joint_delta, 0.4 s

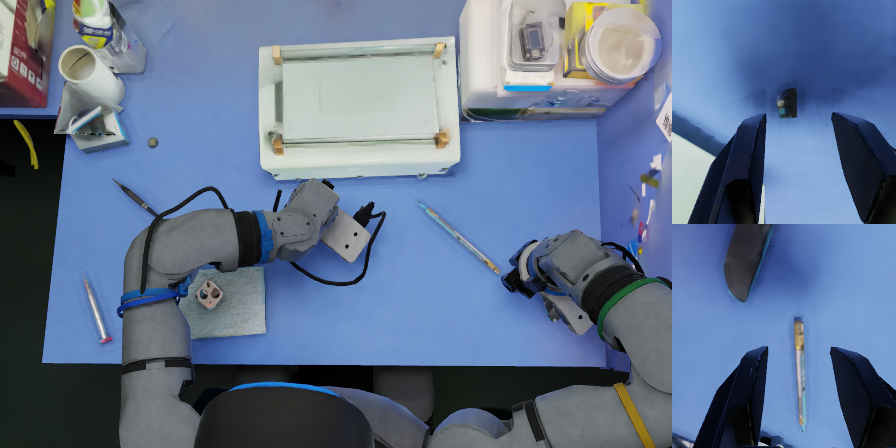R joints -104 -84 129 -15 -99 -39 -16, 201 -259 71, 2 3 -100, -70 72 1, 37. L joints -83 26 -97 5 2 45 -68, 276 40 27, 7 13 -99, -83 56 1, 36. Camera 126 -28 852, 17 3 -98, 3 -100 -2

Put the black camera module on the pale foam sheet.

R500500500500500500500501 L493498513506494506498499
